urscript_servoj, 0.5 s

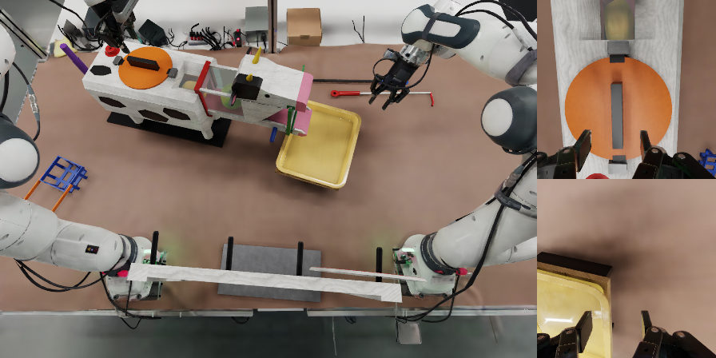R joints 7 22 -4 -103 25 101 4, 533 -392 181, -39 36 -84, -24 -93 -29, 51. L joints -11 4 2 -90 -3 97 97, 584 440 434, 0 0 -100, -97 25 0, 51. Camera -85 10 1040, 35 2 -94, 0 -100 -2
servoj([0.1190, 0.3874, -0.0708, -1.7901, 0.4432, 1.7620, 0.0732]) # right
rq_move(101) # right
servoj([-0.1940, 0.0706, 0.0270, -1.5710, -0.0524, 1.6954, 1.6978]) # left
rq_move(101) # left

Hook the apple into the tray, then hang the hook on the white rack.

servoj([0.1460, 0.4747, -0.0480, -1.6679, 0.2330, 1.8045, -0.2208]) # right
rq_move(102) # right
servoj([-0.1922, 0.0706, 0.0257, -1.5710, -0.0524, 1.6954, 1.6978]) # left
rq_move(102) # left
